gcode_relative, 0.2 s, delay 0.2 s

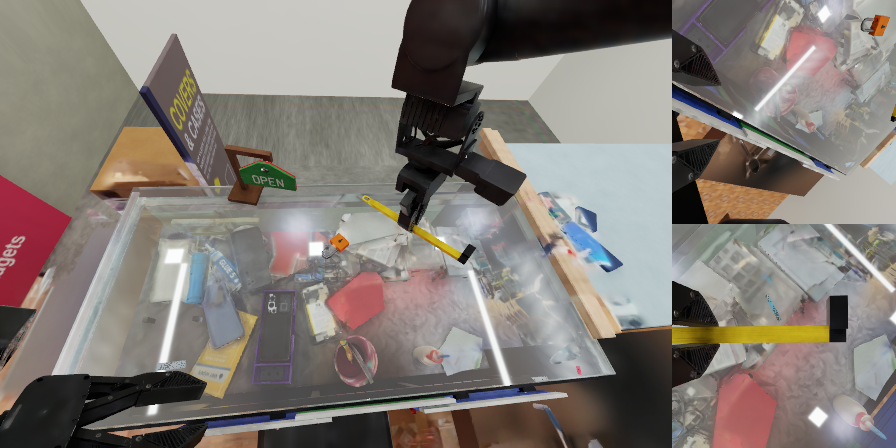R 410 -183 222, -11 -14 -98, -67 74 -2, 15. L 123 180 261, -3 -80 -60, -76 -37 54, 49. Camera 164 26 656, 50 -10 -86, -8 -99 7

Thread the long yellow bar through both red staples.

T1 G91 G1 X-11.6 Y7.1 Z1.5 A-1.6 B0.0 C-8.2 S0.0
T2 G91 G1 X6.5 Y-7.1 Z1.0 A-2.8 B5.3 C4.7 S50.3
